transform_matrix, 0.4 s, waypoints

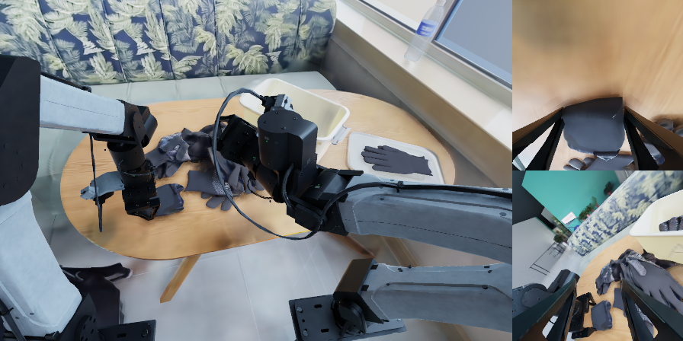R 300 -35 229, 93 33 -17, 15 -76 -63, 64. L 297 170 15, -2 0 -100, 97 24 -2, 81. Camera -92 5 544, 66 -16 -74, -15 -99 8
right matrix: 0.339 0.154 0.928 0.300 -0.563 -0.757 0.331 -0.035 0.754 -0.635 -0.171 0.229; gripper: 0.064
left matrix: -0.238 0.971 -0.017 0.297 0.971 0.238 0.003 0.170 0.007 -0.015 -1.000 0.015; gripper: 0.081

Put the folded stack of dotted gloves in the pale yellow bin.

right matrix: 0.316 0.124 0.941 0.301 -0.577 -0.761 0.294 -0.042 0.753 -0.636 -0.169 0.226
left matrix: -0.198 0.980 0.018 0.312 0.980 0.198 -0.027 0.161 -0.030 0.012 -0.999 0.092; gripper: 0.065
